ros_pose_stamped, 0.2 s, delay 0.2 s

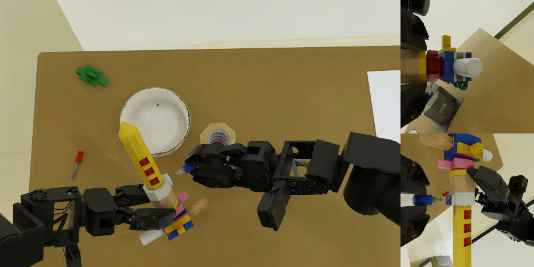R 353 -24 202, 17 88 -44, 60 26 75, 16. L 291 38 165, 7 -91 -41, 67 35 -66, 48. Camera 154 -16 1156, 27 -3 -96, -10 -100 0
right_pose: {position: {x: 0.3528, y: -0.0237, z: 0.2023}, orientation: {x: -0.316, y: -0.787, z: -0.519, w: 0.101}}
right_gripper: {position: 0.0163}
left_pose: {position: {x: 0.2910, y: 0.0384, z: 0.1654}, orientation: {x: 0.282, y: 0.791, z: -0.496, w: 0.221}}
left_gripper: {position: 0.0479}

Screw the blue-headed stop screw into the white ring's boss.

right_pose: {position: {x: 0.3489, y: -0.0172, z: 0.2047}, orientation: {x: -0.314, y: -0.788, z: -0.520, w: 0.103}}
right_gripper: {position: 0.0000}
left_pose: {position: {x: 0.2909, y: 0.0385, z: 0.1653}, orientation: {x: 0.283, y: 0.791, z: -0.496, w: 0.221}}
left_gripper: {position: 0.0041}
